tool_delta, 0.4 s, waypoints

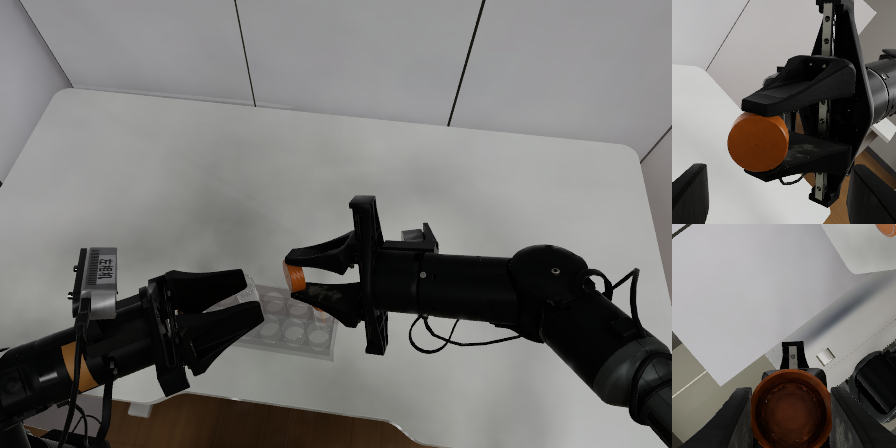R -33 444 196, -94 28 20, 11 80 -59, 33. L -91 431 166, 91 7 41, 38 -56 -73, 59. Camera 749, 0 87 50, 100 0 0

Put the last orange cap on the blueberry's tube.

R490497498501497499494 L500500500500500500501
